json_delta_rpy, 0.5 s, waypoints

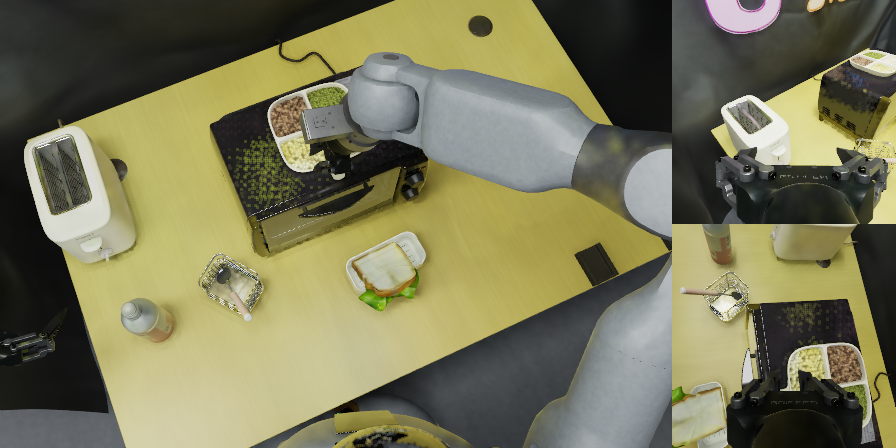R 505 41 303, 16 33 -93, 96 17 22, 23. L 305 476 317, 77 -28 -57, -36 -93 -3, 102. Camera 84 35 1249, 31 -2 -95, -7 -100 0

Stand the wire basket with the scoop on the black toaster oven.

{"right": {"position": {"x": -56.0, "y": 9.2, "z": -23.5}, "rotation": {"roll": 9.1, "pitch": 1.5, "yaw": -6.0}, "grip": 0.47}}
